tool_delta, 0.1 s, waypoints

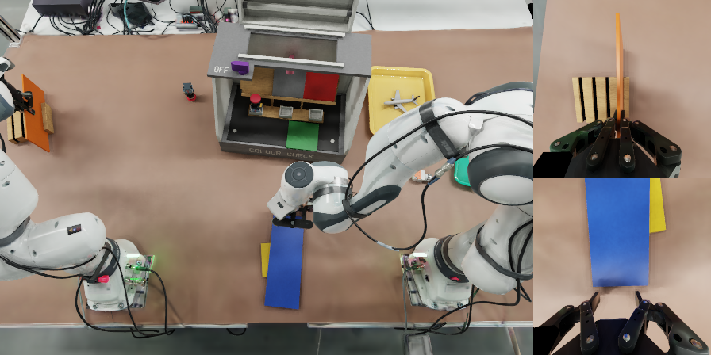R 74 1026 257, 1 100 1, -100 1 10, 70. L -900 948 618, 0 100 1, 94 0 33, 5. Camera 1042, -1 94 35, 100 1 0

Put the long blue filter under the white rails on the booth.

R501506507499500502501 L500500500502500500495
